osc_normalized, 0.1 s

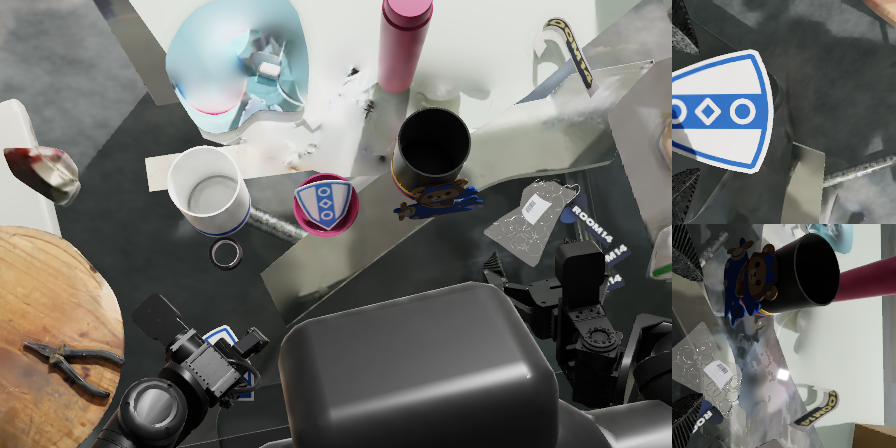R 252 -255 147, 72 0 -69, -1 -100 0, 94. L 157 194 -15, 0 0 -100, 58 -81 0, 95. Camera 94 40 1275, 20 -4 -98, -18 -98 0

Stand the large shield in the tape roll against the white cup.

[0.000, 0.000, 0.000, 0.000, 0.000, 0.000, -1.00, 0.000, 0.000, 0.012, 0.004, -0.002, -0.001, -0.85]
